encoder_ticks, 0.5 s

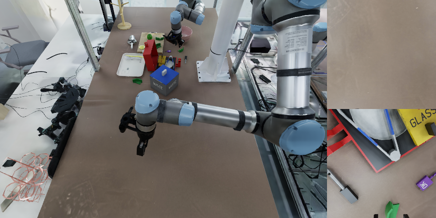R joints 23 -58 114 -124 107 16, 293 -206 118, -12 -30 -95, 78 -61 9, 38. L joints -92 -84 -104 -90 -133 7, 475 804 275, 11 5 -99, -21 -97 -7, 87. Camera 377 1125 1005, 2 -58 -81, -100 -3 0
2314,1389,3347,640,3265,2232,38,1006,1087,861,1028,533,2132,87

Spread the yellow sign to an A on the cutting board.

2334,1552,3118,605,3182,1863,38,1006,1087,861,1028,533,2132,87
